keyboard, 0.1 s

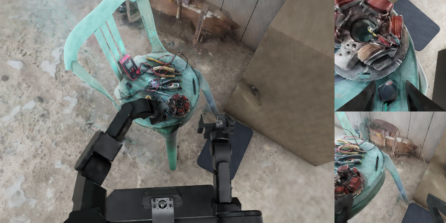R 202 1059 385, -4 36 93, 100 1 4, 100. L -3 1160 429, 55 83 12, 27 -4 -96, 40. Camera 1180, 0 93 36, 100 -1 0

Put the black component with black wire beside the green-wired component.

R> x1 L> a2 r7 s1
